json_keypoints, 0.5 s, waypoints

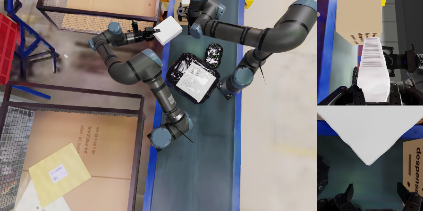R 479 -284 534, 0 0 -100, 77 -63 0, 88. L 579 -100 530, -41 -91 1, 1 1 100, 43. Camera 14 310 1662, 14 -10 -99, -59 -81 0
{"right": {"points": [479.2, -283.4, 654.0, 437.5, -249.6, 534.0, 520.7, -317.8, 534.1]}, "left": {"points": [627.6, 9.6, 529.2, 579.0, -99.8, 561.7, 578.5, -100.1, 498.6]}}

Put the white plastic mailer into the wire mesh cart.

{"right": {"points": [480.3, -282.4, 651.7, 438.7, -248.6, 531.6, 521.9, -316.7, 531.7]}, "left": {"points": [628.9, 11.3, 531.3, 580.1, -98.3, 544.0, 579.9, -98.4, 520.4]}}
